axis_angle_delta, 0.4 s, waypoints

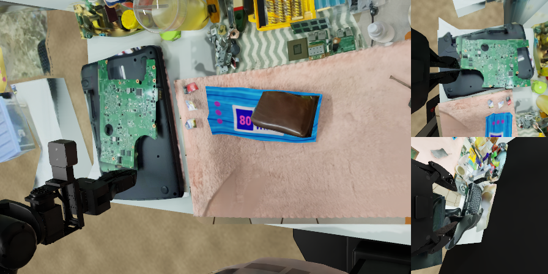R 379 -442 251, 76 32 -57, 39 -92 0, 92. L 112 486 45, 15 0 -99, -6 -100 0, 3. Camera 314 -186 849, -12 51 -85, -2 -86 -51

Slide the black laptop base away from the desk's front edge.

left position: -3.8 -0.1 2.7; rotation: -0.23 0.04 0.97 0.4; gripper: 4.2
